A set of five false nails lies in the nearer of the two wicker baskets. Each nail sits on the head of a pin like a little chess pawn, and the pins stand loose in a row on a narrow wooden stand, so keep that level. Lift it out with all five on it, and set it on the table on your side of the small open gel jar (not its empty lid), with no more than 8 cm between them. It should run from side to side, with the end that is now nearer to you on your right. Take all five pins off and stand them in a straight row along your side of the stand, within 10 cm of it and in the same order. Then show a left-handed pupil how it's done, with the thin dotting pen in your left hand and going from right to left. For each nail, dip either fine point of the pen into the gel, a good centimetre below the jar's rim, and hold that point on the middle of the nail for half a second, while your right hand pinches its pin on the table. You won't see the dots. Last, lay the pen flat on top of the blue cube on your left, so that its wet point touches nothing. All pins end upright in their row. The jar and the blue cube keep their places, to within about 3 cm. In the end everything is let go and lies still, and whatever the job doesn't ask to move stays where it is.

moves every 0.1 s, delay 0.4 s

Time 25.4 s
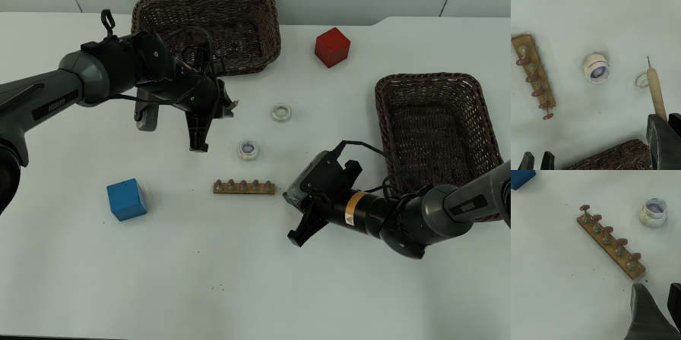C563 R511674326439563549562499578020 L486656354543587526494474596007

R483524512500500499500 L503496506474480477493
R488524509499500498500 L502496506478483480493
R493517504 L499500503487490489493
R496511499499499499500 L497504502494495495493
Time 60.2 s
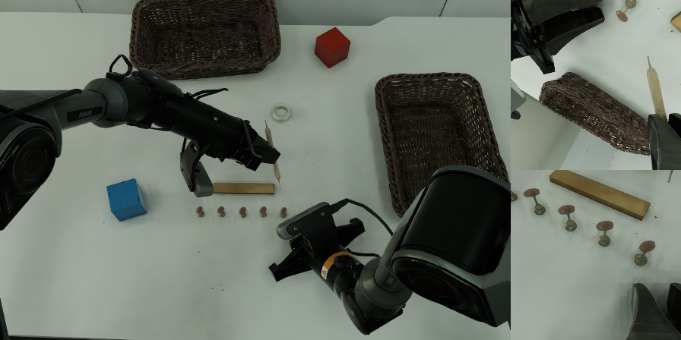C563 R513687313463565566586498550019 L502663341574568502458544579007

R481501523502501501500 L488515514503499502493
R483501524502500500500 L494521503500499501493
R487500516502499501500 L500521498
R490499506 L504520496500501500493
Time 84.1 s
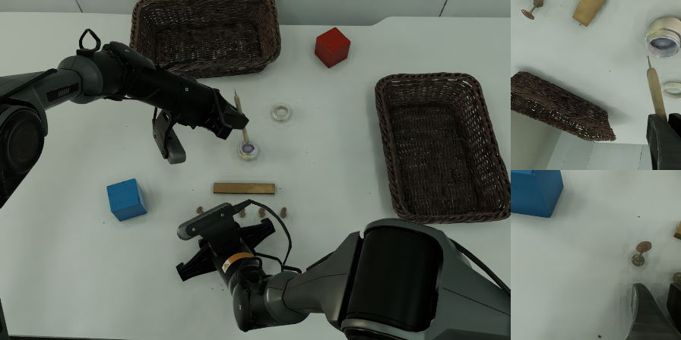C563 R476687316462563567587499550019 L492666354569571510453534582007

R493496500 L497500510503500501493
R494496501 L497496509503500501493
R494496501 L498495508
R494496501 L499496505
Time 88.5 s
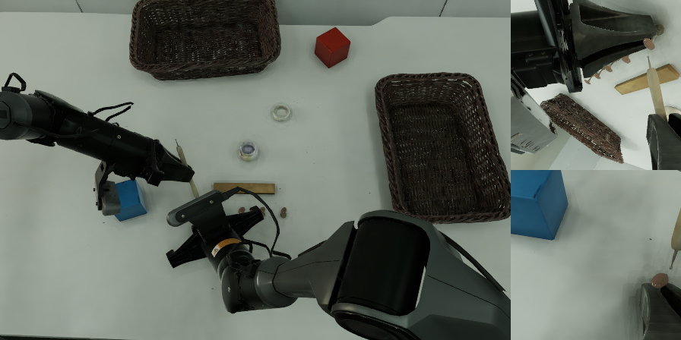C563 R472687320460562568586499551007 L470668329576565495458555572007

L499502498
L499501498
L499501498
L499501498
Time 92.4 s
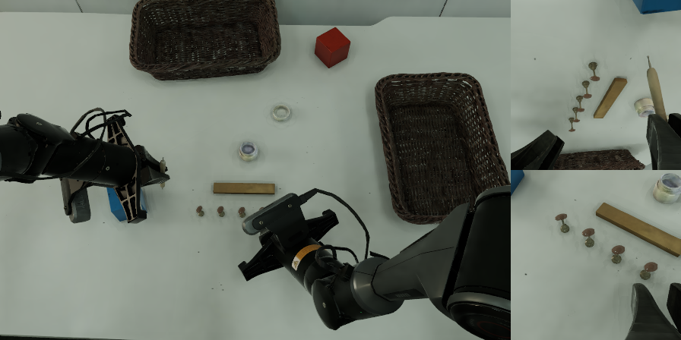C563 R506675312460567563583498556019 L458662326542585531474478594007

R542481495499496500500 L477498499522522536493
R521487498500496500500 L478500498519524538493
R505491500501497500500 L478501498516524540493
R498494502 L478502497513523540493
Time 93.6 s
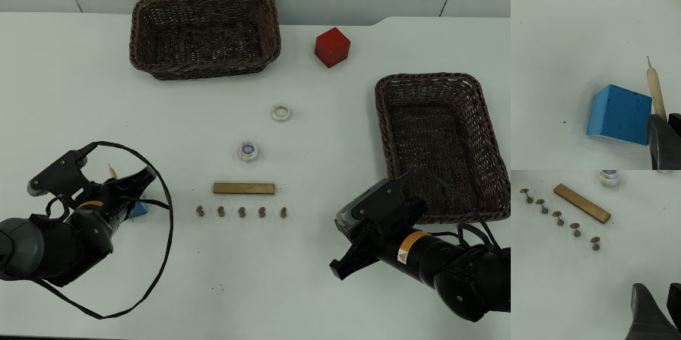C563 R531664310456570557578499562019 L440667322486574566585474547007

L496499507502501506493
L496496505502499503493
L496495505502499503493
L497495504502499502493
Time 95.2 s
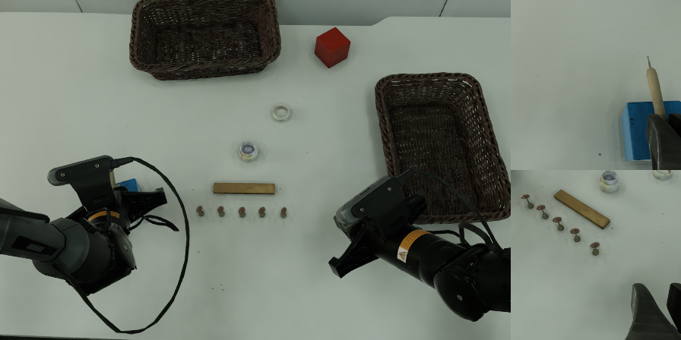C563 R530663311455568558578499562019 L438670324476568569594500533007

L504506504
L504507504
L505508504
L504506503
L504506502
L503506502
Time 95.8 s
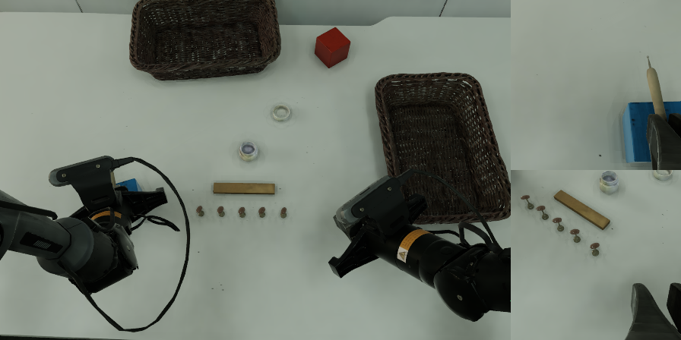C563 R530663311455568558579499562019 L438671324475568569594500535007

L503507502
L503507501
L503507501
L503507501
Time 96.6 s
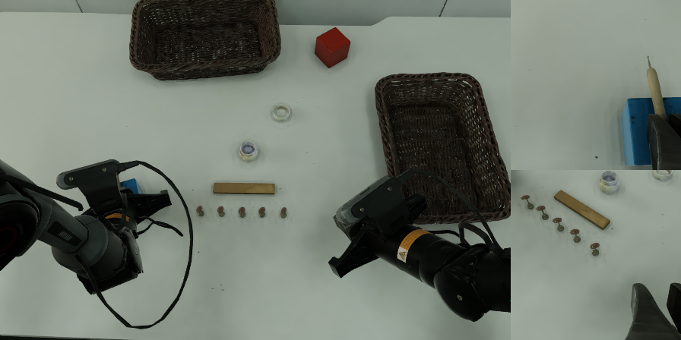C563 R530663311455568558579499562019 L438676325475568569594500535007

hold
hold
L501501499499500499517
L501501499499500499517
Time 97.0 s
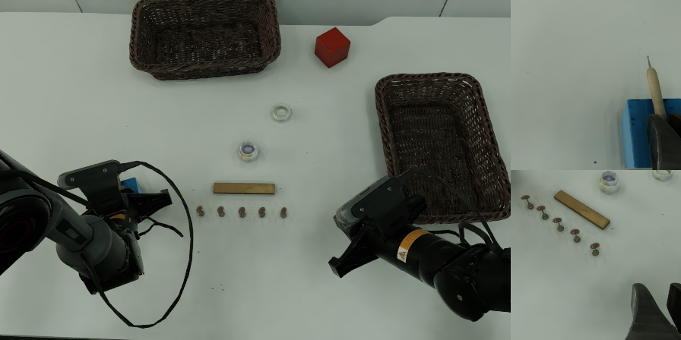C563 R530663311455568558579499562019 L438676326475566570594500534007

L501501499500500500513
hold
L502493494498501499500
L503486489496502499500
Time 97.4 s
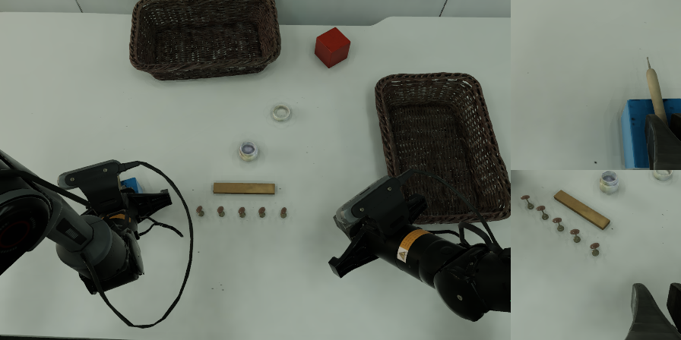C563 R530663311455568558579499562019 L438676326474566570594500535022

L505474483497502500500
L506467478497502501500
L506462480500501501500
L506461483501500500500
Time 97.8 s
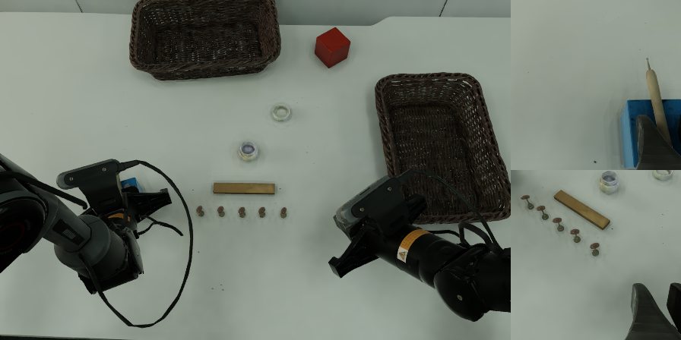C563 R530663311455568558579499562019 L439673326476567570594498535023

L502477489500499501500
L497491494499498502500
L496498499
L498498501
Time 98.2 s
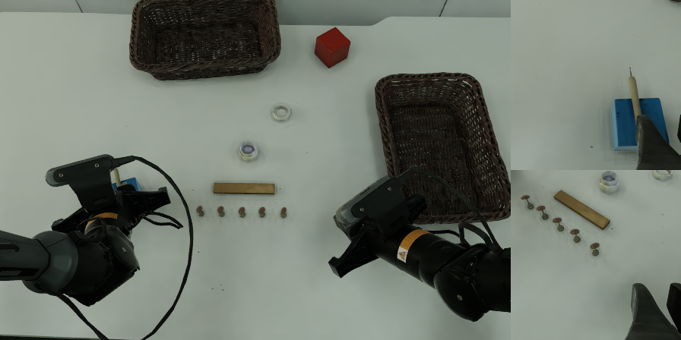C563 R530663311455568558579499562019 L442661320477567571594497533023

L499497501
L500497501
L500498501
L500498501
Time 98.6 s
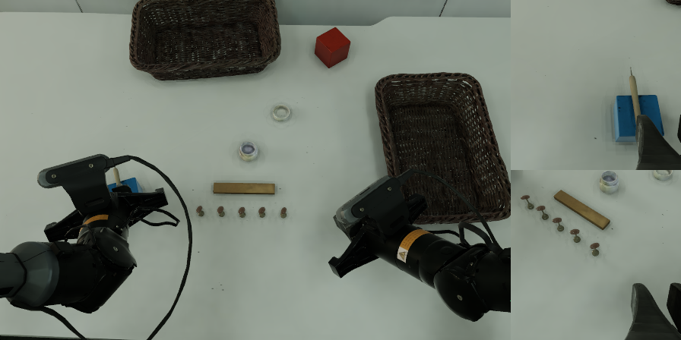C563 R530663311455568558579499562019 L441659318475568569594499535023

hold
hold
hold
hold
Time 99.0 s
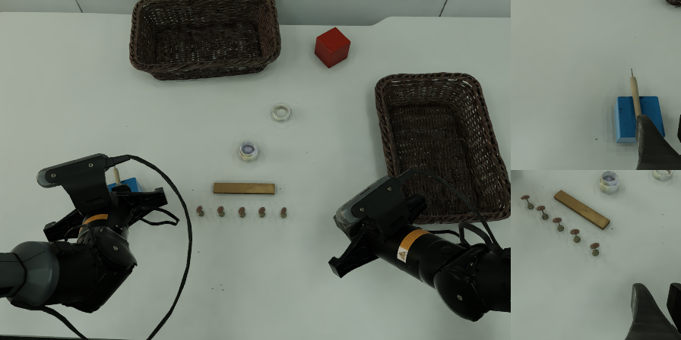C563 R530663311455568558579499562019 L441659318474567569594499535023

hold
hold
hold
hold
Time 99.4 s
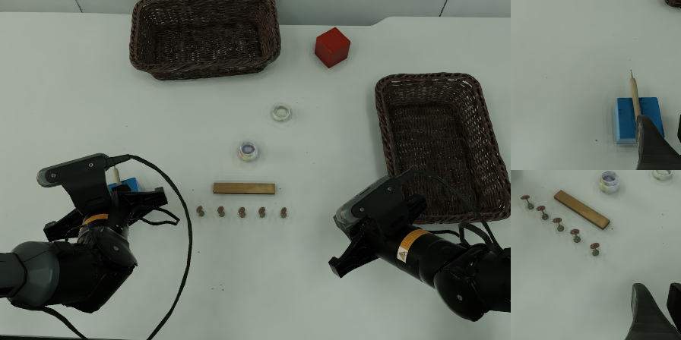C563 R530663311455568558579499562019 L441658319474567570594499535023

hold
hold
hold
hold
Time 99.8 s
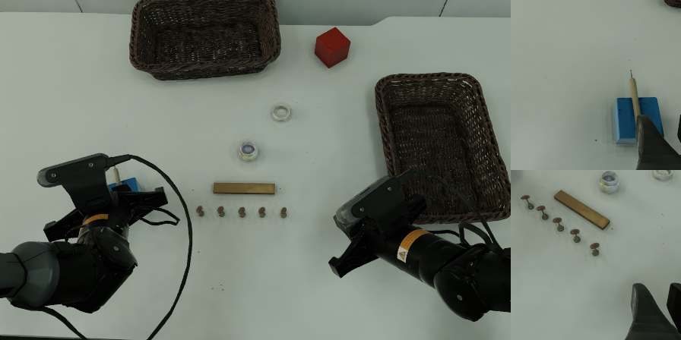C563 R530663311455568558579499562019 L441658319475567570594499535023

hold
hold
hold
hold
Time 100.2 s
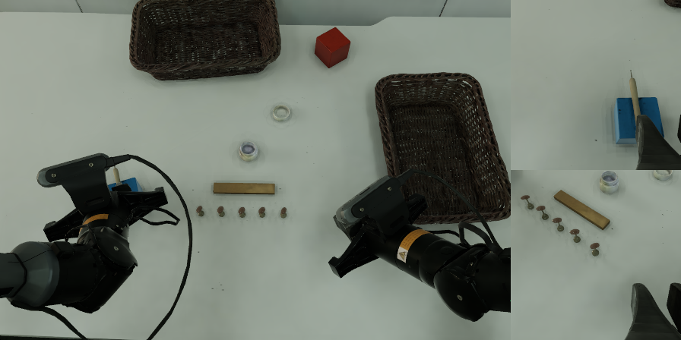C563 R530663311455568558579499562019 L441658319475567570594499535023

done
